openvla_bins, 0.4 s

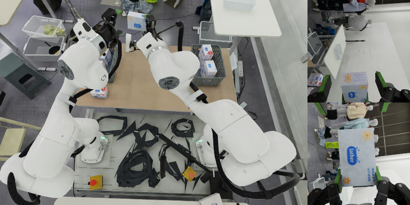R -33 -349 714, -25 -83 50, 9 -53 -84, 55. L -146 -355 708, 41 -74 53, 11 -54 -84, 81. Camera 1069, 0 -42 -91

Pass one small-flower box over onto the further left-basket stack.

128 128 128 128 128 128 49 162 121 136 128 128 127 254
